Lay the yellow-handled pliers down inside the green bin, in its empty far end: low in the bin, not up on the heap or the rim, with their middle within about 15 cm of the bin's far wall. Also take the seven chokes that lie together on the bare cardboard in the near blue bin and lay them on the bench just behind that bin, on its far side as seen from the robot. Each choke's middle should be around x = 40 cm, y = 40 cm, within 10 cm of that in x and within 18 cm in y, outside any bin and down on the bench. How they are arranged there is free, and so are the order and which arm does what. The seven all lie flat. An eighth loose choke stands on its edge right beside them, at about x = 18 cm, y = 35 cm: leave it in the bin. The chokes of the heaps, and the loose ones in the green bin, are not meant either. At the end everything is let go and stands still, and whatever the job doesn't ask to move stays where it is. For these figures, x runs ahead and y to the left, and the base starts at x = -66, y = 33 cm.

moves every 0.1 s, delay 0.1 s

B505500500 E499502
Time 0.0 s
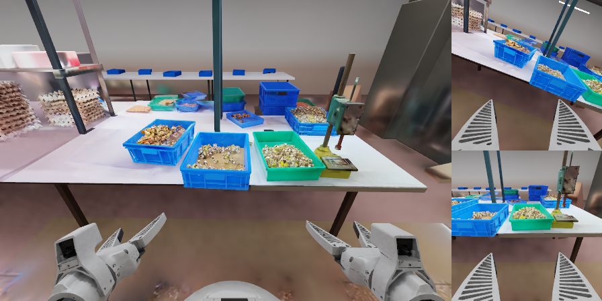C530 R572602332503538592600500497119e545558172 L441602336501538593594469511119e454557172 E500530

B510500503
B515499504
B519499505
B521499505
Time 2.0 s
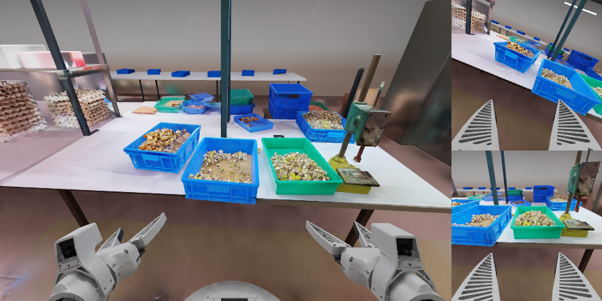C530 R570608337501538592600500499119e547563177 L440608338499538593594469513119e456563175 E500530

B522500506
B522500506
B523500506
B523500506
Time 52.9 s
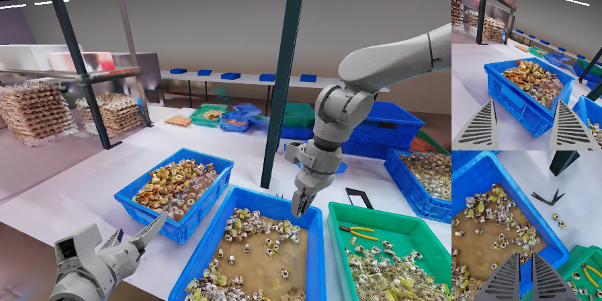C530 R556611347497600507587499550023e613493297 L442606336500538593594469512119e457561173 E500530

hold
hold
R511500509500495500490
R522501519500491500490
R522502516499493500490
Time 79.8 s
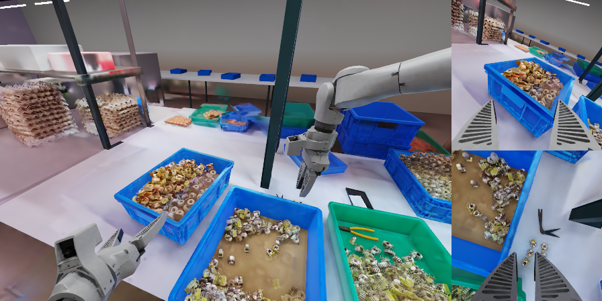C530 R568614373492600500504500600035e612508304 L442606336500538593594469512119e457561173 E500530

R482497473501489500500
R482500474501489500500
R481504473500489500500
R482505474500489500500
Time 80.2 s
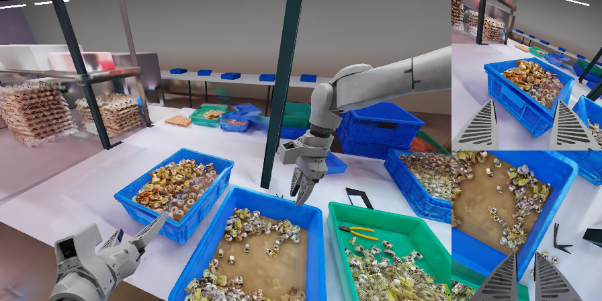C530 R559613362492600499487500599035e615505301 L442606336500538593594469512119e457561173 E500530

R483509475501489500500
R483513474501489500500
R484514476500490500500
R484518476500490500500
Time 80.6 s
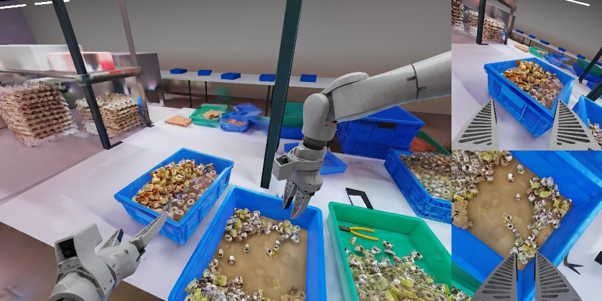C530 R552617352492600499472499596035e615505300 L442606336500538593594469512119e457561173 E500530

R485522476499489500500
R486521476499490500500
R492513485500494500500
R494512488500495500500
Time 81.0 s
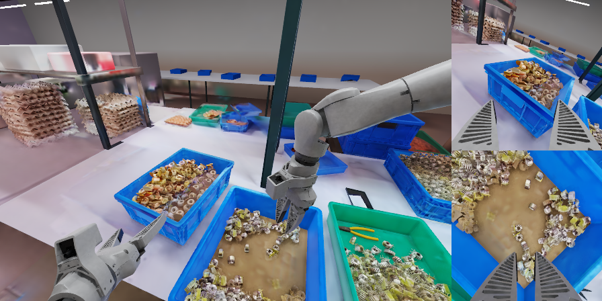C530 R546624344492600498459499591035e614506302 L442606336500538593594469512119e457561173 E500530

R494513490500495499500e499509504
R494513488499495499500e498510504
R496511489499497500500
R497508492499498500500
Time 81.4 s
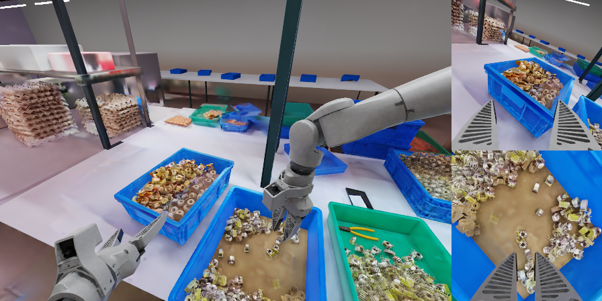C530 R543628340493600497453499588035e613509303 L442606336500538593594469512119e457561173 E500530

R497506495500498500500
R497505496
R497505496500498500500
R499505496
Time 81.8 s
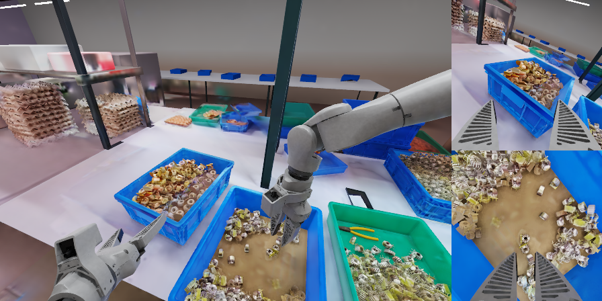C530 R542630338493600496451500587035e613510304 L442606336500538593594469512119e457561173 E500530

R498505496500498500500
R498505496
R499504497
R501502498
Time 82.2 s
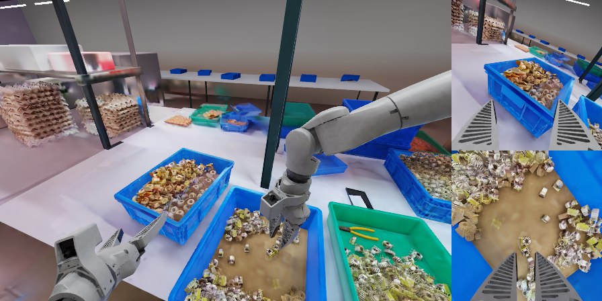C530 R541631337493600496449500586035e612510304 L442606336500538593594469512119e457561173 E500530

R501502499
R501502499
R502501499
hold
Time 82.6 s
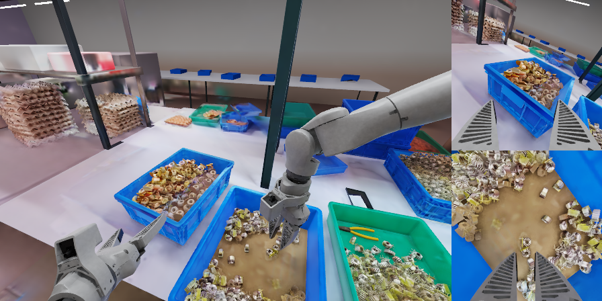C530 R541632337493600496448500586035e612510304 L442606336500538593594469512119e457561173 E500530

hold
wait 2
R500512502501496500500
R500525502501492500500
R498525496499494500500
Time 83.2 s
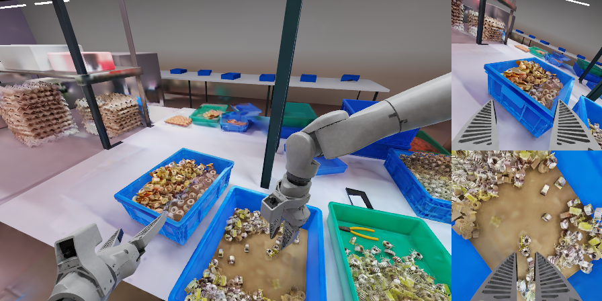C530 R541635338493600498446498584035e612511305 L442606336500538593594469512119e457561173 E500530

R497518495
R498509497499500500481
R499504497499500500481
R499501498499500500483
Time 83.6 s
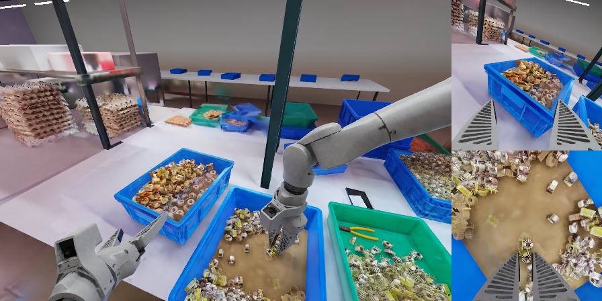C530 R541640337494600497443499582023e611514306 L442606336500538593594469512119e457561173 E500530

R499501498499500500486
R501481499499500500486
R502462500499500500486
R509454510500507501490e515487483
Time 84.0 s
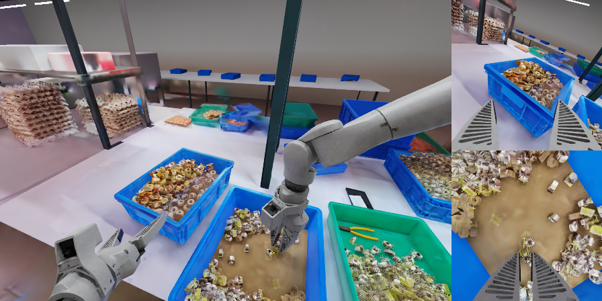C530 R542637337495600496443501582022e612513305 L442606336500538593594469512119e457561173 E500530

R517457517501514501490e518492480
R526463520500520501490
R527465523500521501490
R528465526501521500490
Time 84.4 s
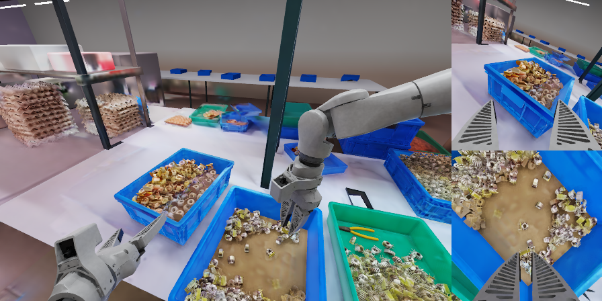C530 R550621343493600497460500592022e617508298 L442606336500538593594469512119e457561173 E500530

R528465525501521500490
R516478515500513501490
R505491505500504501490
R499497499
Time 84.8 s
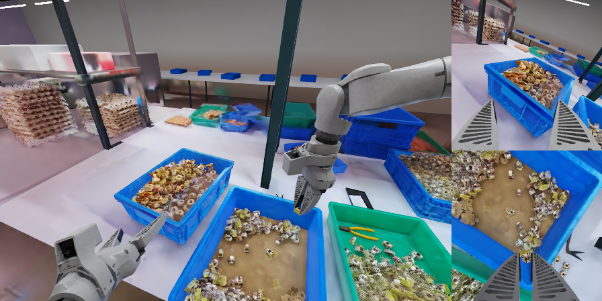C530 R559611351493600500481499598022e620506294 L442606336500538593594469512119e457561173 E500530

R498498498
R498499498
R498499498
R498499499
R498499499
hold
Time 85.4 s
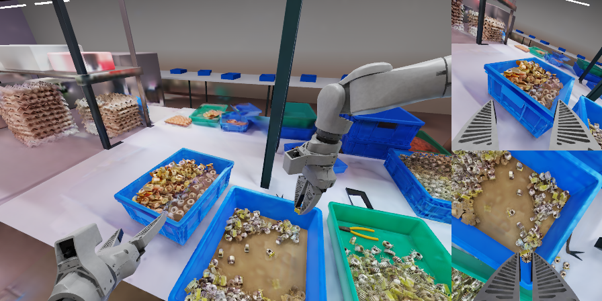C530 R559611351493600499481499598022e620506294 L442606336500538593594469512119e457561173 E500530

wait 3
R511501510500504500490
R522501520500508500490
R523503519500508500490
R524505519500508499490
R528505522500509499490
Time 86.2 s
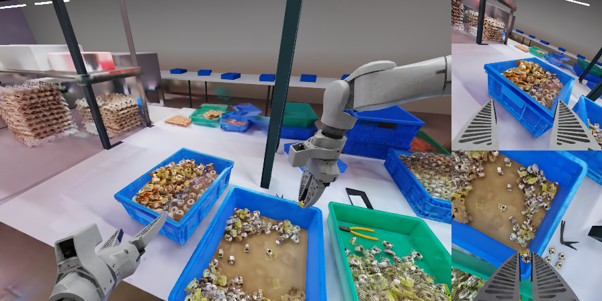C530 R565610357492600500490499600022e621507294 L442606336500538593594469512119e457561173 E500530

R526505519500508499490
R526505519499508499490
R529505522499509499490
R525504520500508500490
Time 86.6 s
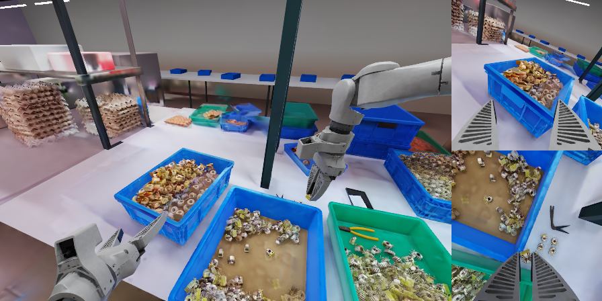C530 R575611366492600501502499600022e620508295 L442606336500538593594469512119e457561173 E500530

R523506520500508500490e496500505
R525509522500510500490e494501508
R523508521500508499490
R516520515500509499490
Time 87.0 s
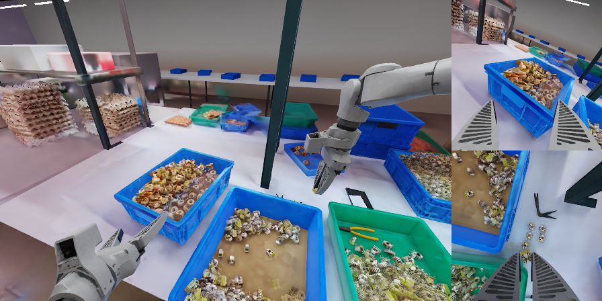C530 R584612375492600502515499599022e619510297 L442606336500538593594469512119e457561173 E500530

R510532512499510500490
R510535511499511499490
R508537509499510499490
R505538507499510499490
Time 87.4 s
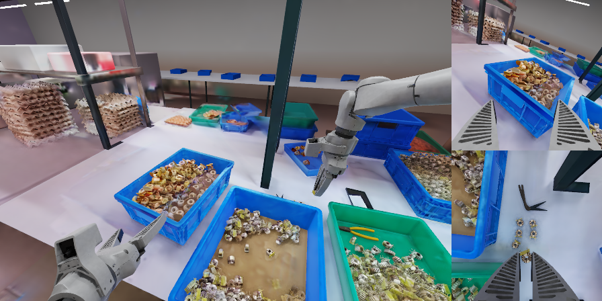C530 R588622381492600503528499596022e616515301 L442606336500538593594469512119e457561173 E500530

R504536505499509499490
R504526501499506499490
R503522499499503499490
R502520500
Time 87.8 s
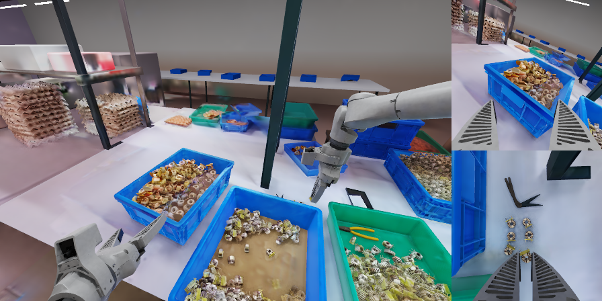C530 R588633383493600504537499593022e613521305 L442606336500538593594469512119e457561173 E500530

R501519499
R500516500
R500513500
R500511500
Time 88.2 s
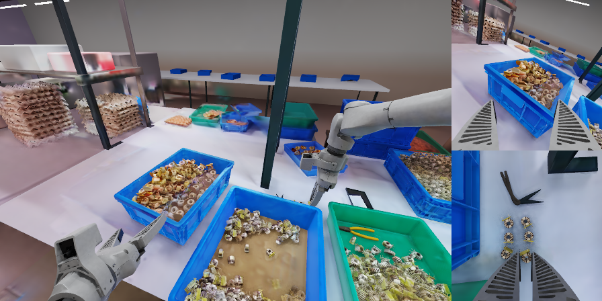C530 R589639383493600503538500593022e612524306 L442606336500538593594469512119e457561173 E500530

R500509500
R500508500
R500508500
R501508500500501500490e501509499
